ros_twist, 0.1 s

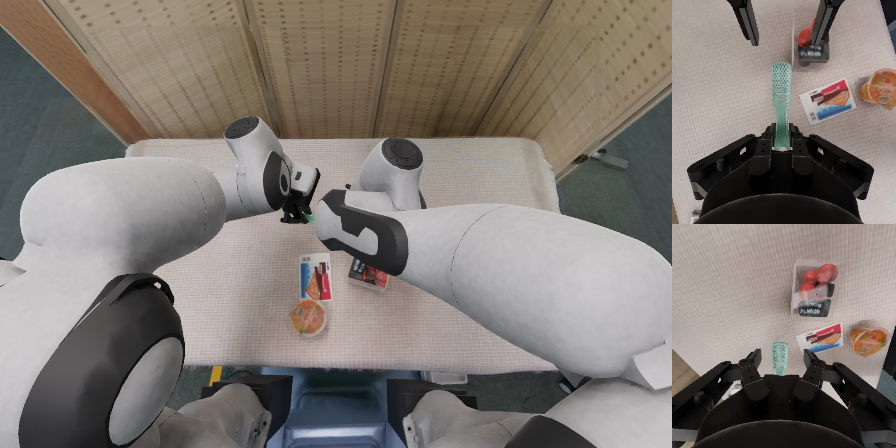R 452 -23 160, 6 24 -97, -97 26 1, 66. L 489 98 125, -7 -24 -97, -96 27 0, 20. Camera 132 -14 878, 40 3 -92, 3 -100 -2

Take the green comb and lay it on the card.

right_twist: {linear: {x: -0.003, y: 0.000, z: -0.004}, angular: {x: 0.00, y: 0.00, z: 0.00}}
right_gripper: {position: 0.066}
left_twist: {linear: {x: 0.000, y: 0.000, z: 0.000}, angular: {x: 0.00, y: 0.00, z: 0.00}}
left_gripper: {position: 0.000}
